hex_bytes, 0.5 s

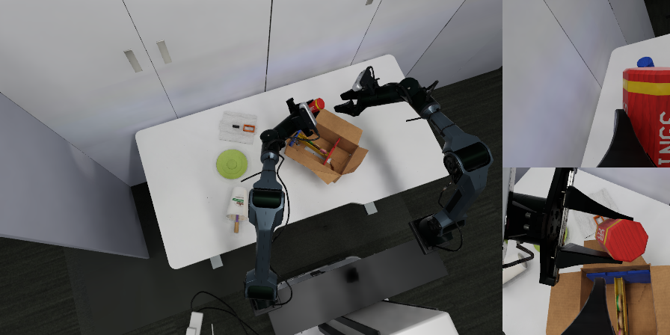R 299 1111 548, -74 65 15, 44 32 84, 62. L 214 1176 562, 68 28 68, 53 46 -71, 38. Camera 1455, 0 96 28, 100 0 0

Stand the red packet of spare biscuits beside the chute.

8008008008008008005FE8958648407AC85985EAF5
